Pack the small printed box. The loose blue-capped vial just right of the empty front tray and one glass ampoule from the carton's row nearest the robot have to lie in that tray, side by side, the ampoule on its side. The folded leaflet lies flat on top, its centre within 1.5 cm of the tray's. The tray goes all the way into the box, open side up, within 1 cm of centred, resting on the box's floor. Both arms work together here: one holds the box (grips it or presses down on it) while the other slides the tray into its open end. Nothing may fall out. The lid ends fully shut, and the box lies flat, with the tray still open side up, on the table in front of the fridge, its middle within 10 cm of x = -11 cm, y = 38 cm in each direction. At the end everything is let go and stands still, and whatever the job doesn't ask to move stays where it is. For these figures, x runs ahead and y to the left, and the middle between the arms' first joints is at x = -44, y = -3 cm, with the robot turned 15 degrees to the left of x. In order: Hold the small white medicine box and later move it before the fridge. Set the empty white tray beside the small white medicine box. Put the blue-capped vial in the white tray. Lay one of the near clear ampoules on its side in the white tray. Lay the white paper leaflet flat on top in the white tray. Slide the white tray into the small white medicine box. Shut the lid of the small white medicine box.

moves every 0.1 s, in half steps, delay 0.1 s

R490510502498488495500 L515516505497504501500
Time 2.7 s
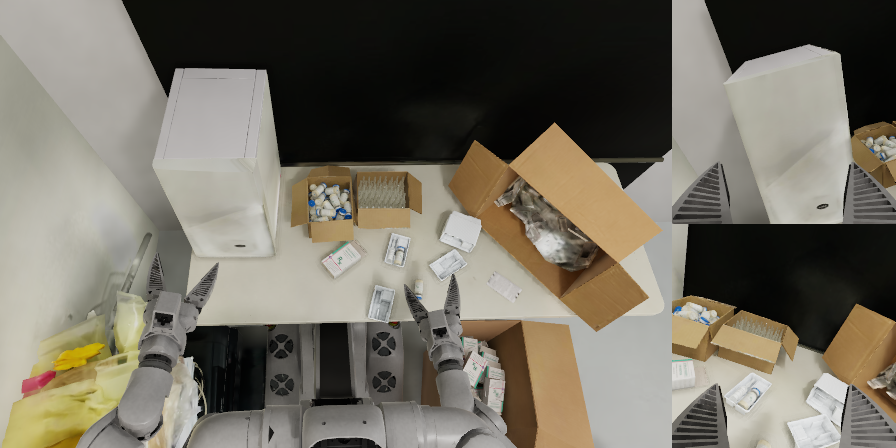C564 R563784345497535594595471514119e606734192 L416732339499535594597524492119e395742196

R482522504495478488500 L530530511493508501500
R473540504493462479494 L557554520488516501500e472464511
R463552506489448472494e522502522 L574570526484522501500e460452522
R461558503488442470493e524512532 L594588527479528501492
R471552508489444468500 L597592530479528503492
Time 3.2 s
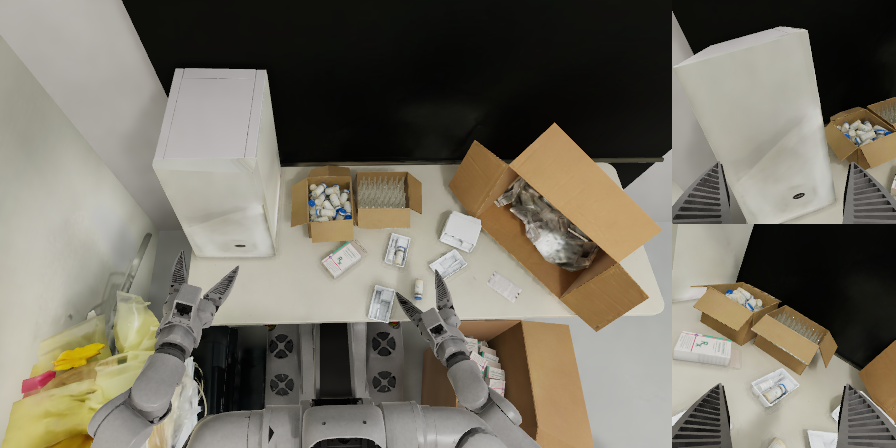C564 R556792346474543587580459544112e611733197 L428745343510544589595522478117e390736201

R468546506492442467494 L597590533479528503492e431428588
R464542504492438467500e546520583 L597590535479528503500e436422605
R466542501489438468494e539528591 L597594535479530503494
R474530512491440469500 L597592535480530504500
R473526509493442470495 L589580531481526502495
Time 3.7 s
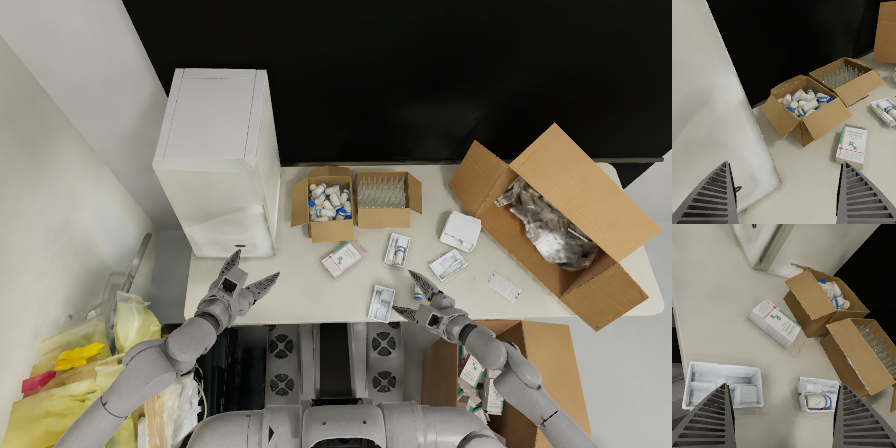C564 R548805346449562560532449580103e621736216 L452770351530560574586516452105e375721225

R473526504493442470500e533498622 L580570531484524501500
R479522503494450472500e521498609 L563554527488520501500
R484512510498456477500 L550542521492516503500
R485512504496462480500 L540534518493512501500
R487514498496466482500 L537530516493510501500
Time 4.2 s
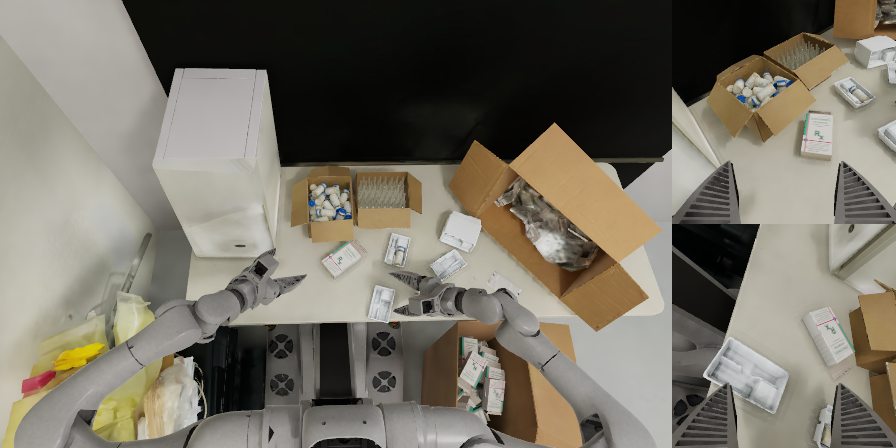C564 R542811346445577531483453587099e628734242 L469787356541570559576509436101e374708250

R488514496495468484495 L530502533500510500500
R488514496495470484495 L533496541504510502500e499538569
R491492518501472485500 L540500540501512503495e499574578
R491480531505468485500e489546575 L547502544502514501495e505604583
R490478533504464482500e478574580 L566514551500518500495e520622599
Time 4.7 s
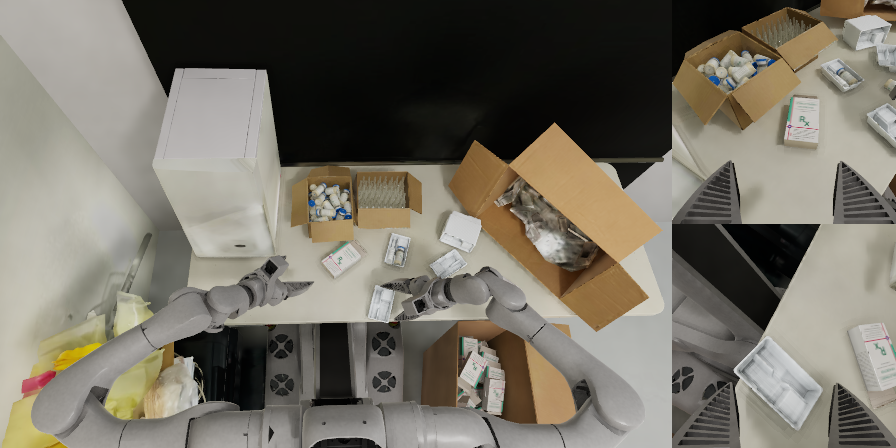C564 R540818340449585512459464584094e627734258 L474798356544574550573504431097e375716263

R486478533504460482500e462592589 L577524552498518499500e535606605
R477476533504456482500e454590600 L577536552499514497500
R471476535504456482500e451572607 L569558546496512498500
R473474536504460484495e465520610 L559564534495508497500
R479474537504466487495 L546558532496504498500
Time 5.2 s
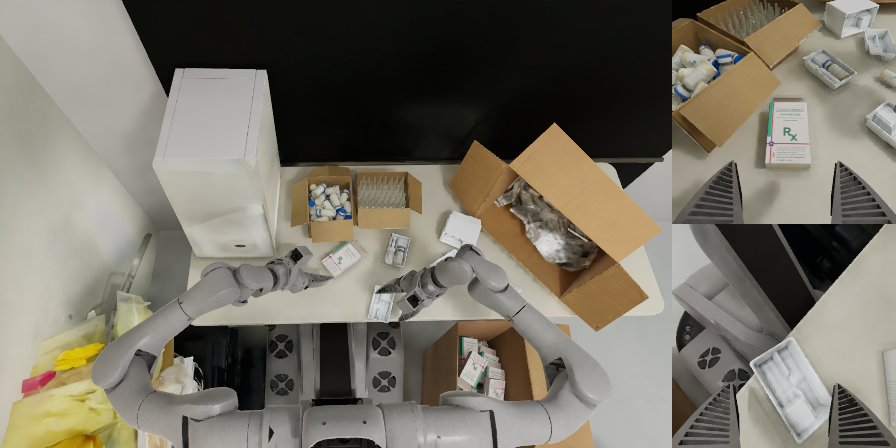C564 R539822338460592495433475570093e622747272 L490812365549577541563501423094e382738283

R494474539507470486500 L533544523e521514533
R495480533505470485500 L525526517e513502522
R496480534505470485500 L508504520
R495476538505470485500 L502498510
R492482530504466484500 L503498504
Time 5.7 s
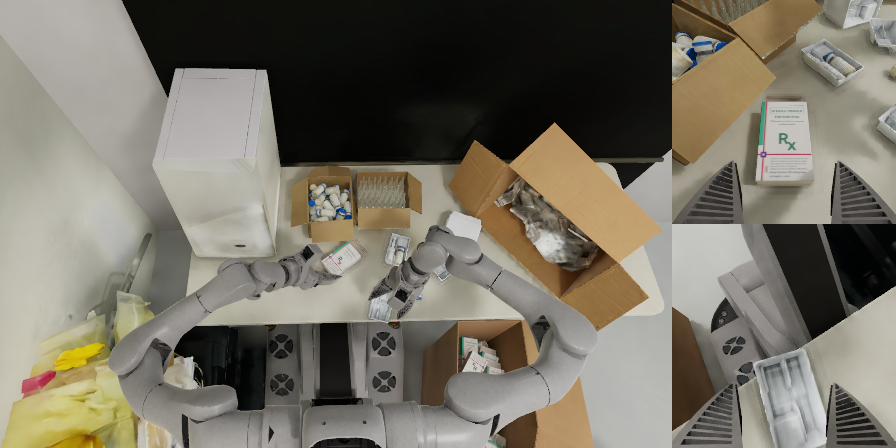C564 R537823337476595482414488549089e617738293 L495821369550577539562499422094e387742289

R487484527502460483500
R487486521501466485500e452436583 Le496486504
R487486522502474487500 Le496484504
R490490515503486495500 L496494509
R496496504
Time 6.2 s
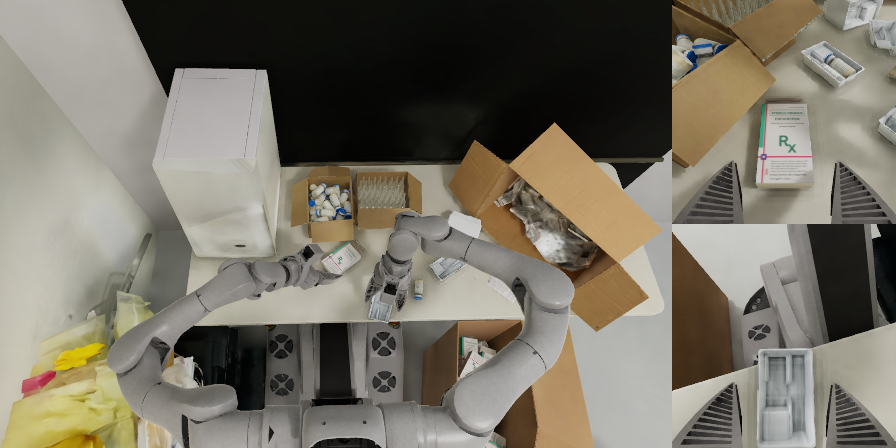C564 R535822340493597477403500526089e608726311 L496821370550577540562500422094e387741290

hold
hold
hold
hold
hold
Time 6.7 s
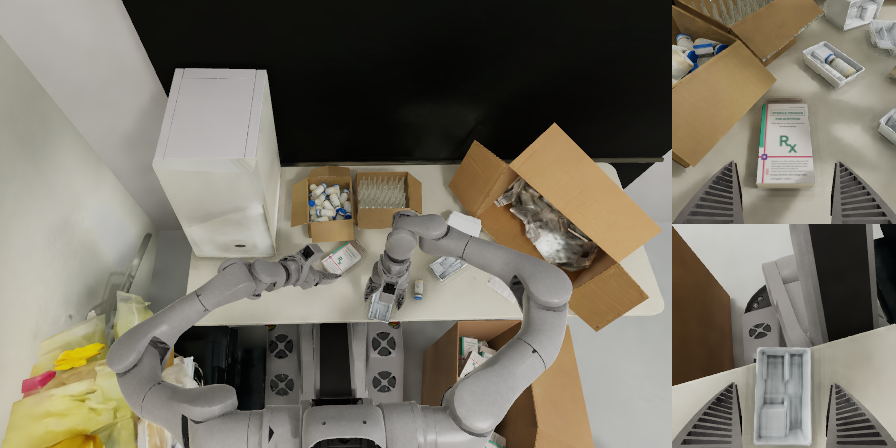C564 R535822340494597477403500524089e607726311 L496821370550577540562500422094e387741290

hold
hold
R501518498500500500495 L506510505
R502536496500502500495 L513520509
R500542491498502499495 L521524513
R500538491e494488508 L524524514
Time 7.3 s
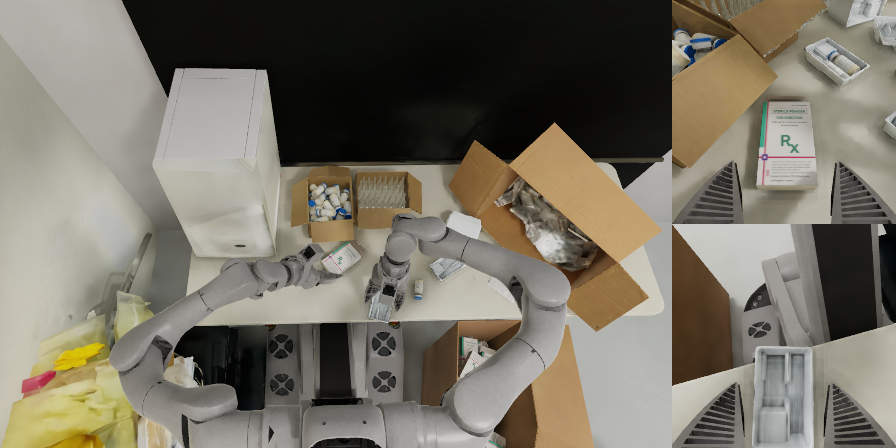C564 R535826340494597477403500524084e607726311 L497824371550577540563500422094e388742291

R498522495e496474512 L524524514
R496496513 L524524514
R495492511 L523520512
L520516510
R499500502500502500495e499474506 L513508506501502498495
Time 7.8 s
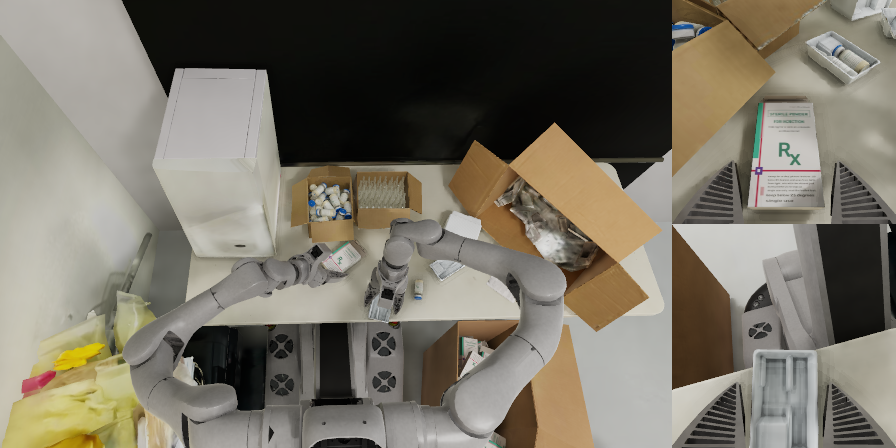C564 R535830339495597477403500524083e606724313 L501830374550577540563500422094e392746294

R500500500500502500495e499474506 L505500503501502498495
R498492513502500501492 L502498501500500500492
R499498502499500502492 L500500500502500501492
R503502495500500500492 L500500500500500500492
R500502496500500500492 L501500498500500500492
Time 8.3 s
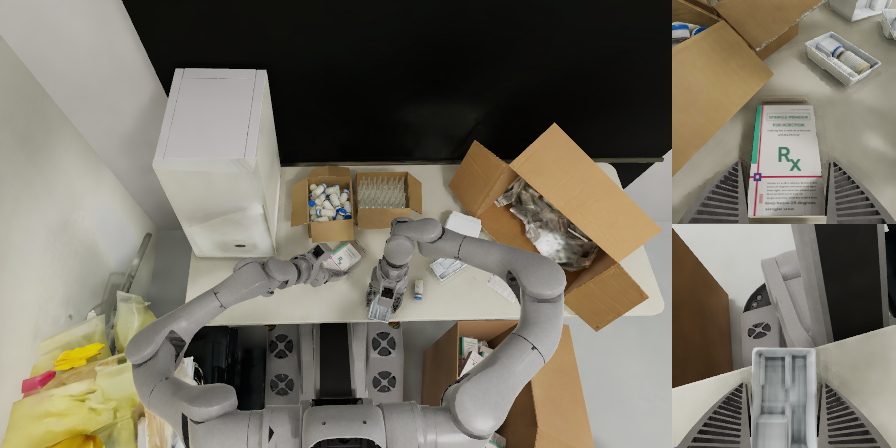C564 R535829339494597477403500525069e606722314 L502831375551577540562500422082e393747295

R501502498500500500492 L501500498500500500495
R502500501500500500492 L501500498500500500495
R502500501500500500492 L501500498500500500506
R500500500500500500495
R499500497500500500506
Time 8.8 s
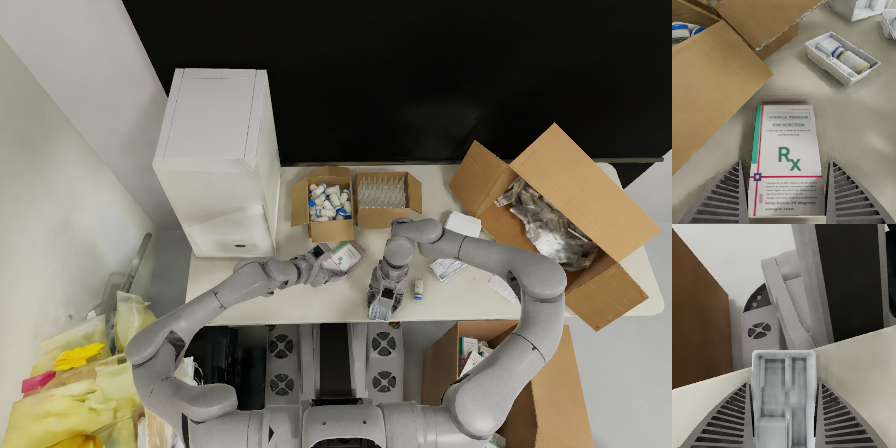C564 R535829339494597477403500525064e606721314 L502831375551576540562500422082e393747295

R499500497
hold
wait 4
R500480500 L500486496
R500458500 L501472489500502500500
R502432505500506500500 L497474470502520501500
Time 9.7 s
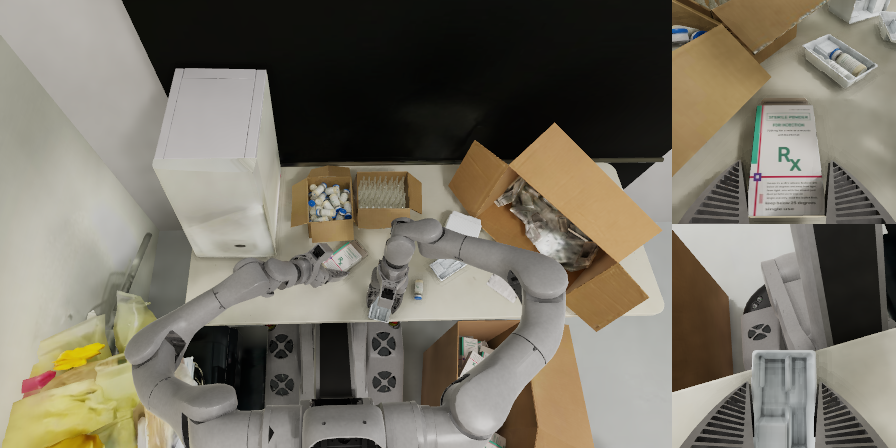C564 R535827338494597476403500525064e607720313 L503829374551576540562499422082e392745295

R499414511502514501500e514438494 L493482452501536503500
R499436520503538499500e523442480 L488486440502550501500
R500460531505560498500 L488488434503560499500
R502482528503572499500 L486492439503558499500
R503492521502572501500 L488492449504552500500
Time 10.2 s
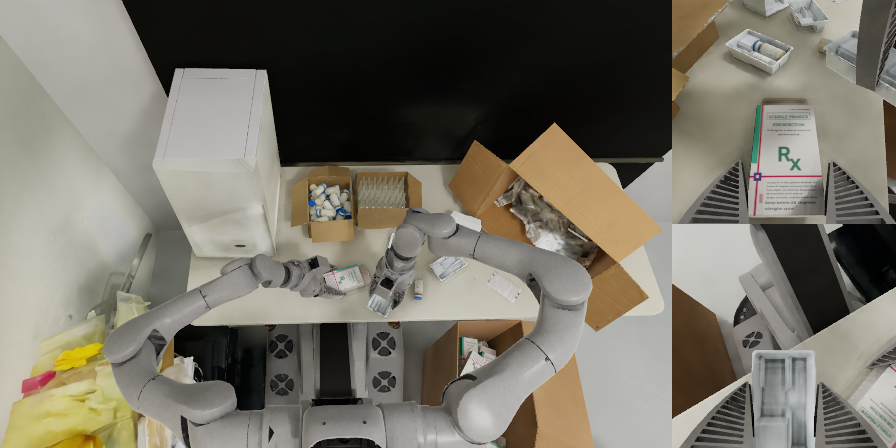C564 R535814340487597479416500554064e612711309 L503827356562577515526498403082e387735294

R504498520500572500500 L492504462503536499500
R504500518500572500500e521494472 L494514472502522501500
R505500521501572498500e515498479 L494520481502510501500
R506498523501570498500 L496520489
R504506520501566498500 L496516496
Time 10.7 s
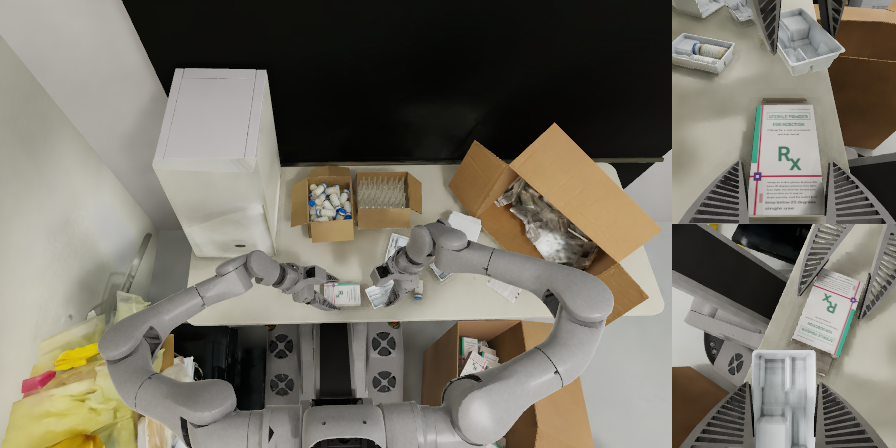C564 R535814345477597491465500594064e617711302 L502829347564577501503500400082e386733295

R504518513501560498500 L496508500
R506526505499534497500 L496502503
R505532498498512499500 L496502503
R497520501e500518500
R497506501
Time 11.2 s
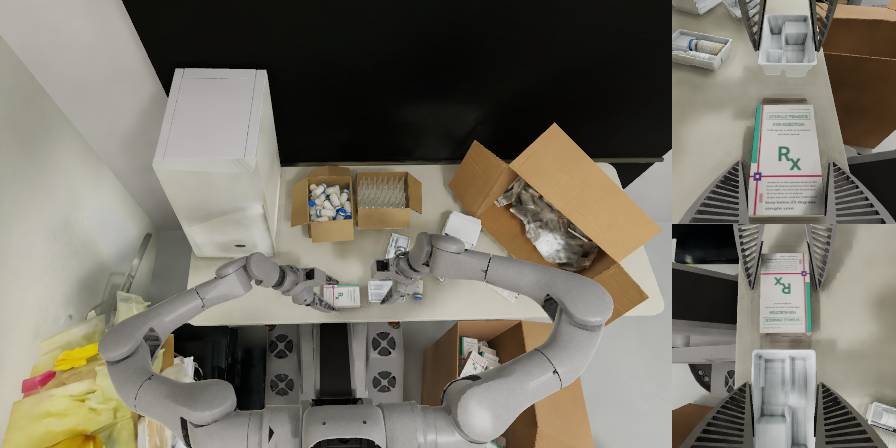C564 R535818348476597499498500600064e618714301 L501830347564577501502500400082e386733294

hold
hold
hold
hold
R494516504
R489532504
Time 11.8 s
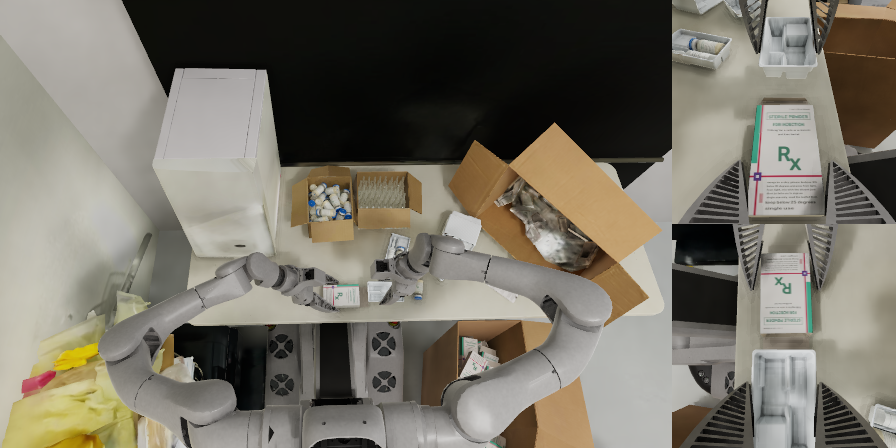C564 R535819348476597499498500600064e618716301 L501831347564577501502500400082e386733294

R487540503
R488538501
R492532498
R495526497
R498516499
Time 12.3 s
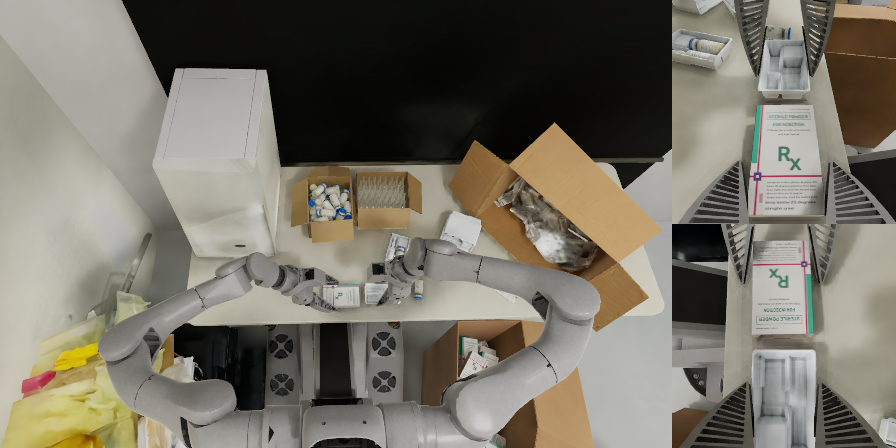C564 R533827349476597500499500600064e616719303 L501831347564577501502500400082e386733294

R499508497
R501504498
R499504497
R499504497
R499504497
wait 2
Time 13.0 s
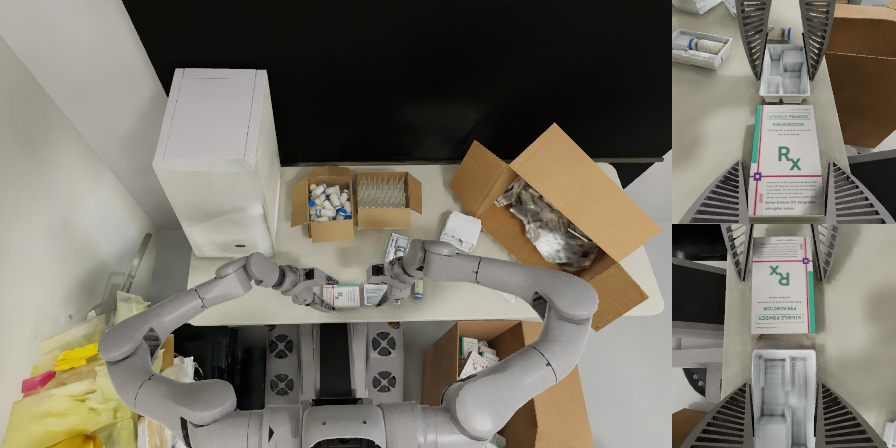C564 R533828348476597499498500600064e616720303 L501831347564577501502500400082e386733294

hold
R500500500500498500514
R500500500500498500514
R500498500498500499510
hold
hold
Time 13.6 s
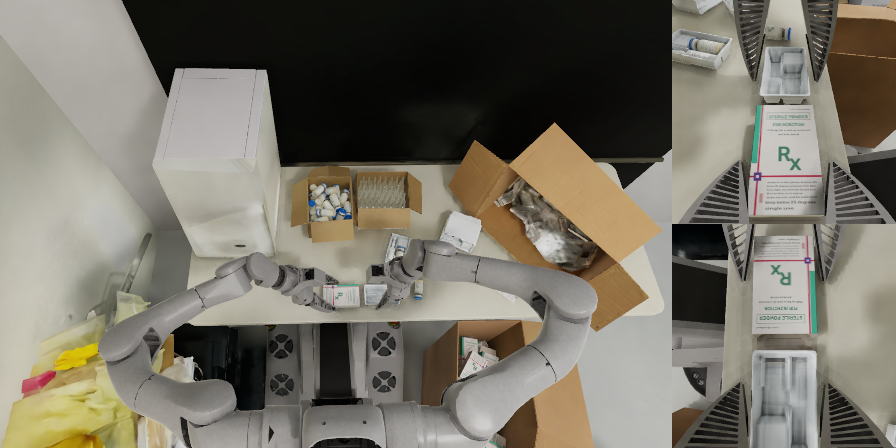C564 R533829348476597499498501600076e615719303 L501831347564577501502500400082e386733294

hold
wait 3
R499480502
R502460501
R520460505505474498496
R538468508507452495500
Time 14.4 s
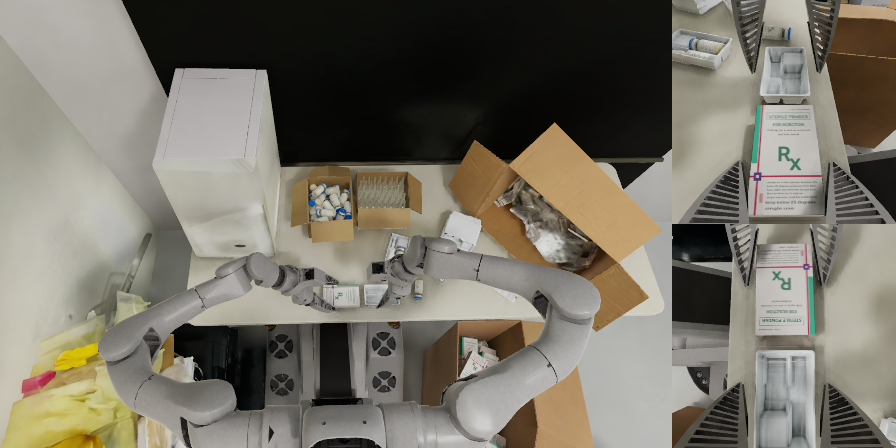C564 R534824348477597498495501600076e616717303 L501831347564577501502500400082e386733294

R546484507508440493492
R549496513511436492495
R552504508509434491492e511502483
R552506508508432493494e509504487
R552510504506432492492
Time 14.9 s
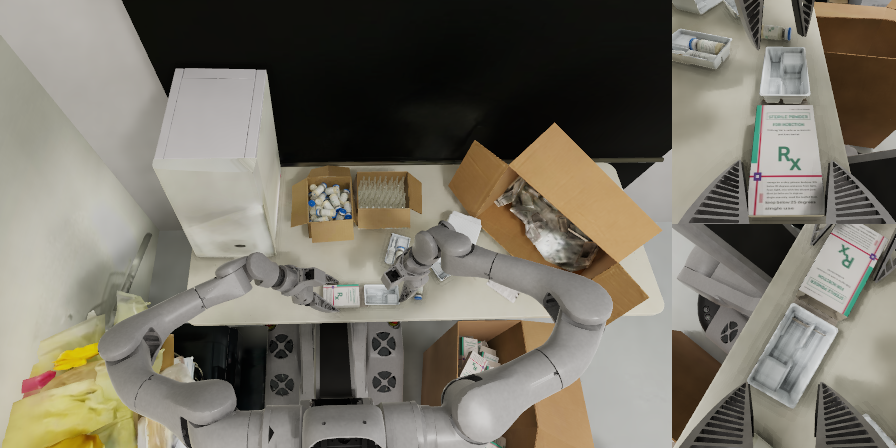C564 R546822351486599496443495582063e619714299 L501831347564577501502500400082e386733294

R555510501507434490495
R555508503507434490492
R557510502507434490494
R550508503506440492493
R540508500505448494500
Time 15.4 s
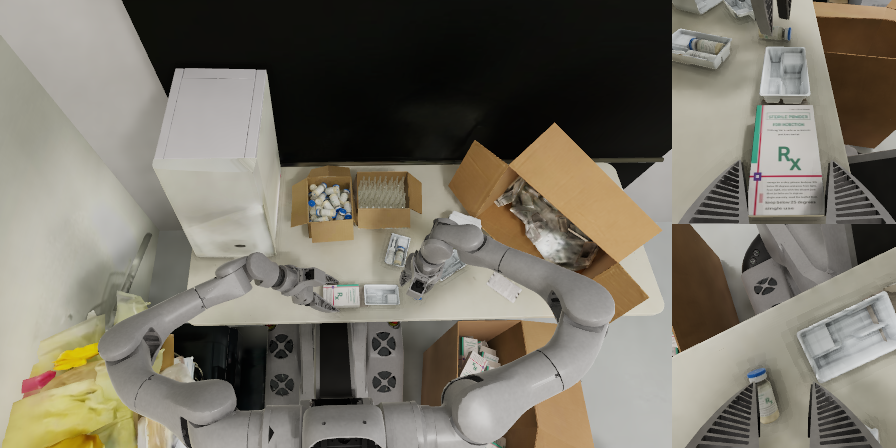C564 R560824353497600498407497537050e619713298 L501831347564577501502500400082e386733294

R530506497503464495500
R522506496500476496500
R513504497501488498500
R504504496e499490502
R501504494e499490502
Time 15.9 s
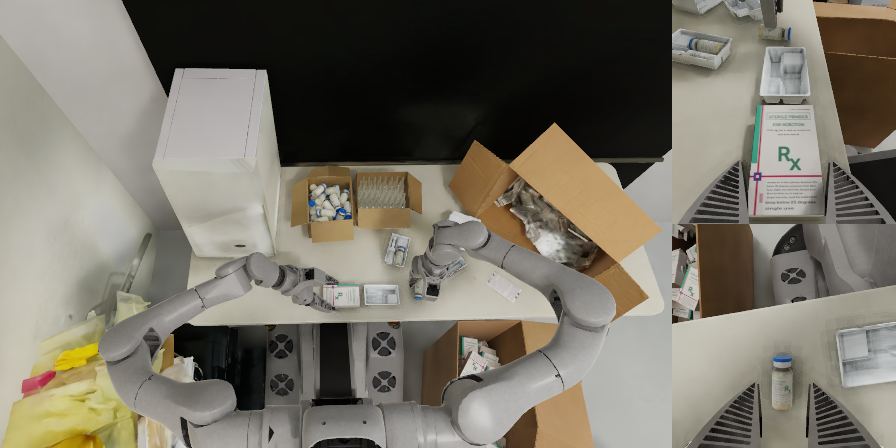C564 R565824353500600500401500514047e620712298 L501831347564577501502500400082e386733294

hold
hold
R500504496
R502504496
R502504496
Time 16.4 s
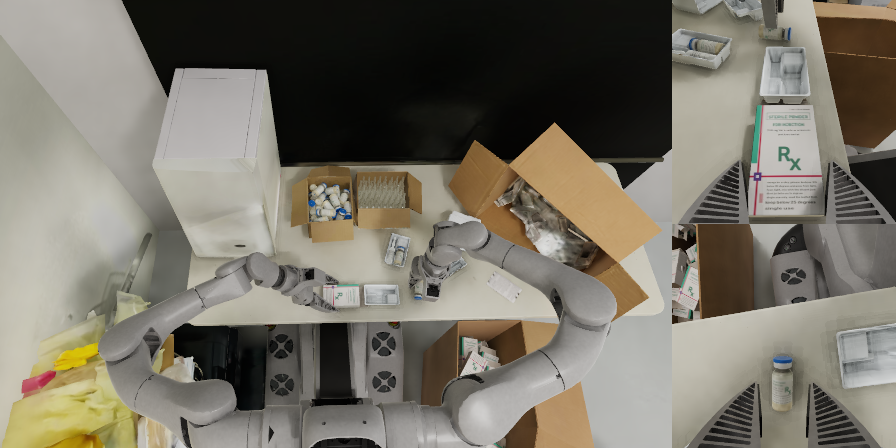C564 R565824353500600501401500514047e619711298 L501831347564577501502500400082e386733294

hold
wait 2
R502518505500500500495
R503536508500500500495
R504540504
R502536501
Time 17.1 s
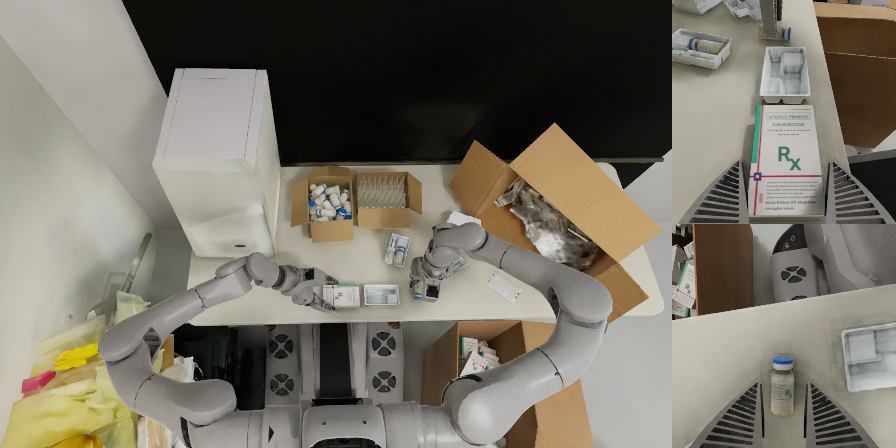C564 R565829354500600501401500513042e619712299 L501831347564577501502500400082e386733294

R502520501498500499495
R503508499498500499495
R501502498500500500493
R501500498500500500493
R500500500500500500493
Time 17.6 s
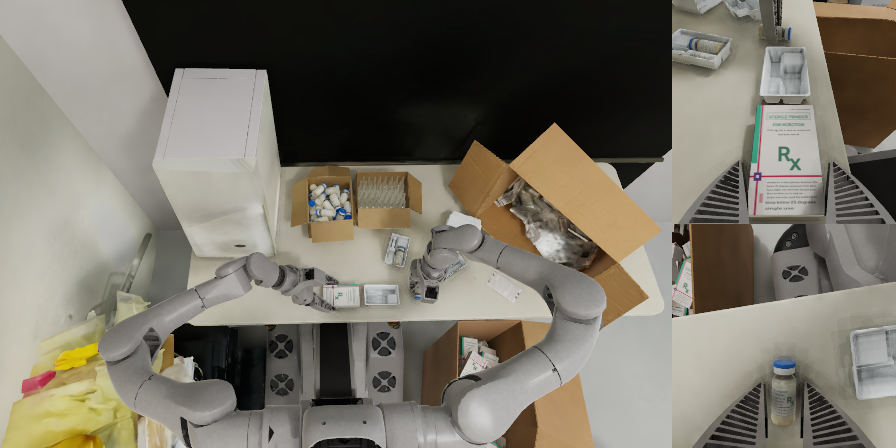C564 R566832354500600500401500513034e618714300 L501831347564577501502500400082e386733294

R500500500500500500493
R500500500500500500493
R500500500500502500493
R500500500500502500493
R500500500500500500495
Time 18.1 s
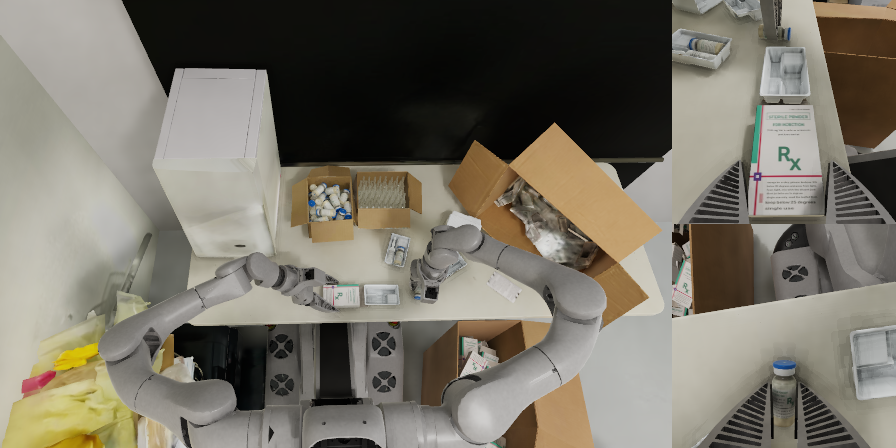C564 R566832354500600500401500514023e618714300 L501831347564577501502500400082e386733294

R501500498500500500495
R501500498500500500507
hold
hold
hold
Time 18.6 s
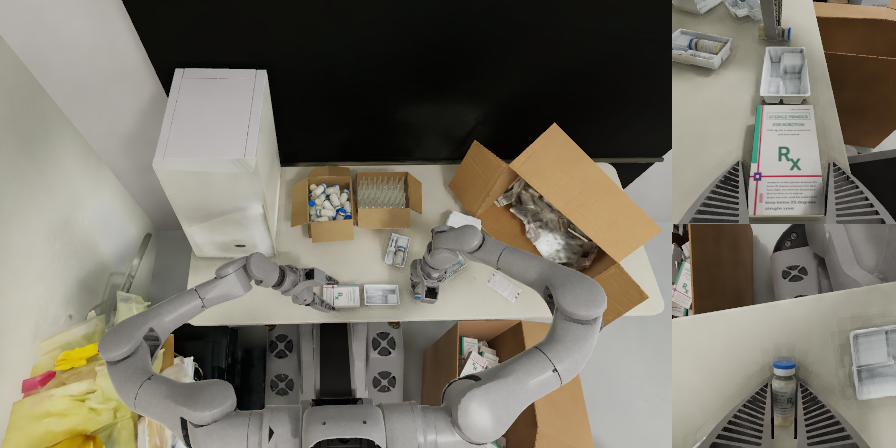C564 R566832354500600500401500514022e618713300 L501831347564577501502500400082e386733294

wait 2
R501480503
R501458503
R480448499498476504500
R463446497498454508500
R453462499500438509500
R450482497498432508500
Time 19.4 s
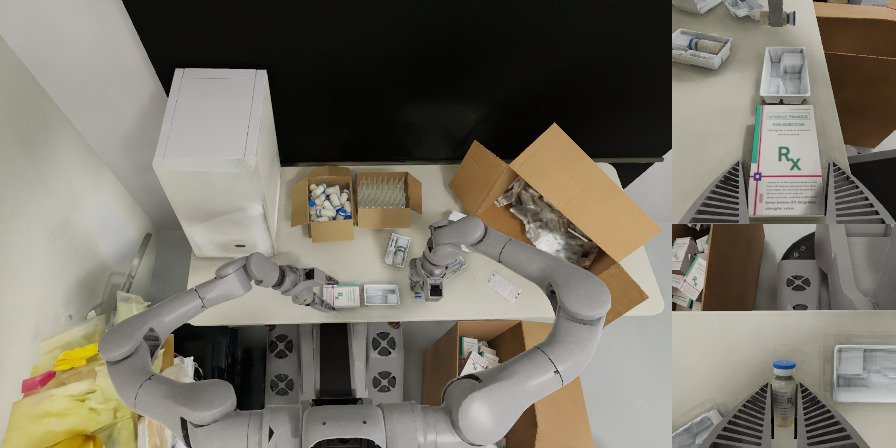C564 R562823353498600499400497493022e617711302 L501831347564577501502500400082e386733294

R449494490496430507500
R450498484495430506500e462520546
R452500480492434507500e461526543
R455508473490438506500
R458506477491444504500
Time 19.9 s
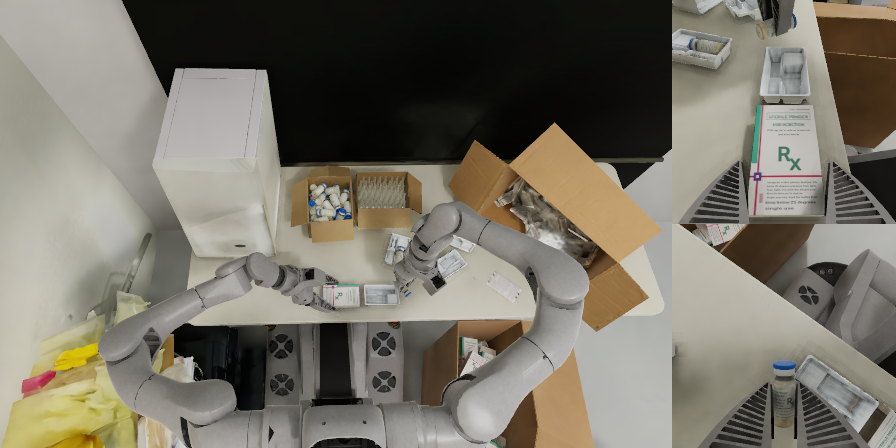C564 R550821352493600494423491437022e609712312 L501831347564577501502500400082e386733294

R460506478492446503500
R461506476492448503500e465494529
R459504475491450504500e469472527
R453492492495448506500
R451492495496446504500
